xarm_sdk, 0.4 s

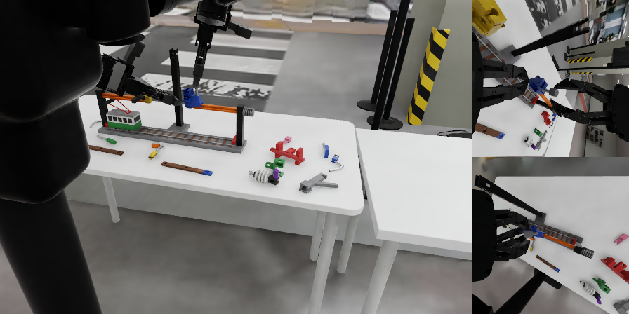R 587 -128 227, -7 24 -97, -96 -28 0, 31. L 576 -62 157, 56 -67 -49, -76 -65 1, 0. Camera -420 -484 559, 84 19 -50, 22 -98 1
right.set_servo_cartesian([587.1, -127.8, 226.6, 180.0, 14.5, -73.9])
right.set_gripper_position(315)
left.set_servo_cartesian([576.1, -62.1, 157.1, 179.2, -60.3, -49.1])
left.set_gripper_position(0)

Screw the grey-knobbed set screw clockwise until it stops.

right.set_servo_cartesian([587.3, -126.1, 226.5, 180.1, 14.5, -73.7])
right.set_gripper_position(148)
left.set_servo_cartesian([576.1, -62.3, 157.3, 179.3, -60.3, -49.1])
